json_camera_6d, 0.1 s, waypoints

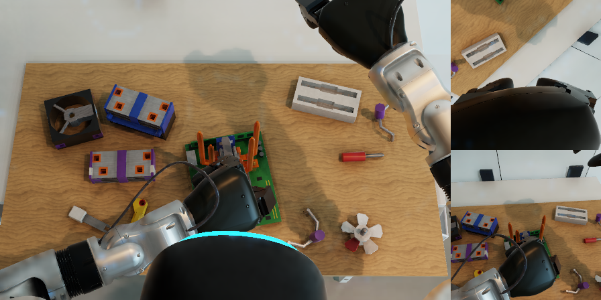R 128 -150 719, -21 -3 98, -74 -65 -18, 27, tips -30 66 135, -29 100 127, -56 40 57. L 16 63 816, 10 -16 98, 98 -17 -13, 11, tips -1 74 129, 3 92 132, 43 42 57. Camera 859, -1 -38 -92
{"right": {"position": [0.128, -0.150, 0.719], "rotation": [-0.637, 0.763, -0.112, -0.741, -0.646, -0.184], "gripper": 0.027, "thumb": [-0.030, 0.066, 0.135], "index": [-0.029, 0.100, 0.127], "middle": [-0.056, 0.040, 0.057]}, "left": {"position": [0.016, 0.063, 0.816], "rotation": [-0.187, -0.972, -0.141, 0.977, -0.169, -0.131], "gripper": 0.011, "thumb": [-0.001, 0.074, 0.129], "index": [0.003, 0.092, 0.132], "middle": [0.043, 0.042, 0.057]}}

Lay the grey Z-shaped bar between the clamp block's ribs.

{"right": {"position": [0.129, -0.150, 0.720], "rotation": [-0.637, 0.763, -0.111, -0.741, -0.646, -0.184], "gripper": 0.033, "thumb": [-0.030, 0.067, 0.135], "index": [-0.029, 0.099, 0.126], "middle": [-0.056, 0.040, 0.057]}, "left": {"position": [0.017, 0.067, 0.820], "rotation": [-0.169, -0.976, -0.137, 0.981, -0.153, -0.122], "gripper": 0.000, "thumb": [-0.001, 0.074, 0.129], "index": [0.003, 0.092, 0.132], "middle": [0.043, 0.042, 0.057]}}
